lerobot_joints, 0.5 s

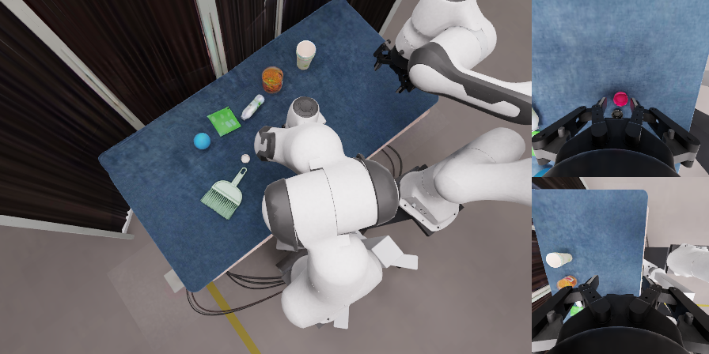R joints 0 -40 0 -153 0 113 44, 336 -251 316, 1 0 -100, -100 -2 -1, 85. L joints -8 17 -19 -144 16 160 4, 397 18 39, 0 0 -100, -100 2 0, 48. Camera 157 336 1144, 18 -15 -97, -60 -80 1
{"right_j1.pos": 0.5, "right_j2.pos": -40.4, "right_j3.pos": -0.1, "right_j4.pos": -152.7, "right_j5.pos": -0.4, "right_j6.pos": 113.2, "right_j7.pos": 44.0, "right_grip.pos": 100, "left_j1.pos": -7.8, "left_j2.pos": 16.8, "left_j3.pos": -19.5, "left_j4.pos": -144.4, "left_j5.pos": 16.3, "left_j6.pos": 159.6, "left_j7.pos": 3.7, "left_grip.pos": 57}

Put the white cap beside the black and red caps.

{"right_j1.pos": 0.5, "right_j2.pos": -40.4, "right_j3.pos": -0.1, "right_j4.pos": -152.7, "right_j5.pos": -0.4, "right_j6.pos": 113.2, "right_j7.pos": 44.0, "right_grip.pos": 100, "left_j1.pos": -0.9, "left_j2.pos": 12.7, "left_j3.pos": -19.0, "left_j4.pos": -145.3, "left_j5.pos": 10.6, "left_j6.pos": 156.9, "left_j7.pos": 10.8, "left_grip.pos": 66}
